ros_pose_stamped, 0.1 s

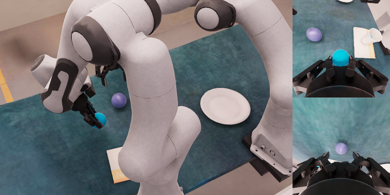R 502 141 99, -49 13 -86, -3 -99 -13, 85. L 374 285 80, -25 -43 -87, -96 22 17, 50. Camera -459 564 1118, 59 -35 -73, -51 -86 0
right_pose: {position: {x: 0.5022, y: 0.1414, z: 0.0988}, orientation: {x: -0.966, y: 0.001, z: 0.252, w: 0.065}}
right_gripper: {position: 0.0847}
left_pose: {position: {x: 0.3737, y: 0.2850, z: 0.0802}, orientation: {x: 0.620, y: -0.741, z: 0.086, w: 0.243}}
left_gripper: {position: 0.0503}

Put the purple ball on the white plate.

right_pose: {position: {x: 0.4996, y: 0.1413, z: 0.0939}, orientation: {x: -0.965, y: 0.001, z: 0.252, w: 0.065}}
right_gripper: {position: 0.0850}
left_pose: {position: {x: 0.3737, y: 0.2851, z: 0.0802}, orientation: {x: 0.619, y: -0.742, z: 0.087, w: 0.242}}
left_gripper: {position: 0.0102}
